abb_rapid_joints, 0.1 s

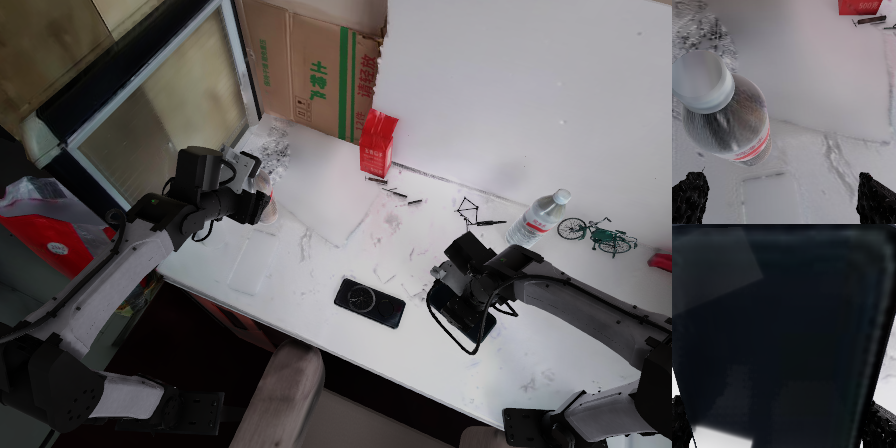R joints 37 97 63 -57 0 -11, 231 -228 67, 0 0 -100, 73 -68 0, 80. L joints -18 89 76 -32 6 5, 415 249 228, 64 -31 -70, -43 -90 1, 74. Camera -1 56 871, 48 1 -88, 4 -100 1
T_ROB_R: MoveAbsJ [36.8,96.9,63.5,-56.6,0.0,-11.1], vmax, fine, tool0;
T_ROB_R: g_MoveTo 80.3;
T_ROB_L: MoveAbsJ [-17.7,89.3,76.3,-31.8,5.6,4.7], vmax, fine, tool0;
T_ROB_L: g_MoveTo 74.2;

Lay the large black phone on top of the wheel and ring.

T_ROB_R: MoveAbsJ [38.3,97.8,66.2,-58.8,-0.3,-13.0], vmax, fine, tool0;
T_ROB_R: g_MoveTo 75.1;
T_ROB_L: MoveAbsJ [-16.8,87.1,75.2,-25.5,2.1,1.6], vmax, fine, tool0;
T_ROB_L: g_MoveTo 73.2;
